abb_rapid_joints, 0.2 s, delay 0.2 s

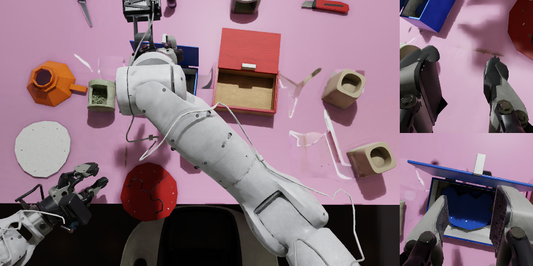R joints -38 -106 44 -69 -88 42 78, 541 99 213, 64 7 -77, 11 -99 0, 37. L joints 105 -21 -49 -99 86 19 34, 271 251 82, 66 -69 -29, -69 -41 -59, 34. Camera 229 3 925, 17 0 -98, 2 -100 0
T_ROB_R: MoveAbsJ [-38.0,-105.7,43.8,-69.0,-87.8,42.3,78.1], vmax, fine, tool0;
T_ROB_R: g_MoveTo 37.5;
T_ROB_L: MoveAbsJ [105.1,-20.5,-49.3,-99.1,86.5,18.7,34.4], vmax, fine, tool0;
T_ROB_L: g_MoveTo 34.0;

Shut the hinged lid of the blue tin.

T_ROB_R: MoveAbsJ [-38.0,-105.7,43.7,-69.0,-87.8,42.2,78.1], vmax, fine, tool0;
T_ROB_R: g_MoveTo 38.3;
T_ROB_L: MoveAbsJ [106.9,-23.6,-46.6,-96.1,103.6,33.2,32.8], vmax, fine, tool0;
T_ROB_L: g_MoveTo 35.2;
